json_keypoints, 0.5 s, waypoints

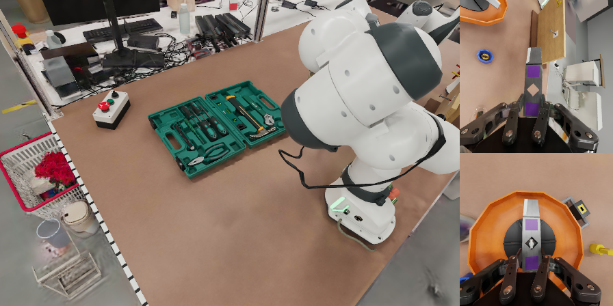R 340 -65 100, 23 -13 -96, -5 -99 12, 44. L 131 269 247, -57 -38 -73, -75 -13 65, 44. Camera -51 1145 757, 46 -46 -76, -63 -77 8
{"right": {"points": [312.1, -49.7, 216.0, 341.8, -33.2, 96.5, 338.3, -96.7, 104.1]}, "left": {"points": [199.3, 314.8, 334.8, 107.1, 265.0, 268.1, 155.0, 273.4, 226.3]}}

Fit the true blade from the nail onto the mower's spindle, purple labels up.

{"right": {"points": [313.0, -45.4, 213.7, 341.3, -49.8, 96.6, 338.5, -73.5, 99.3]}, "left": {"points": [199.8, 314.0, 334.8, 122.7, 266.9, 254.9, 140.3, 270.0, 239.6]}}
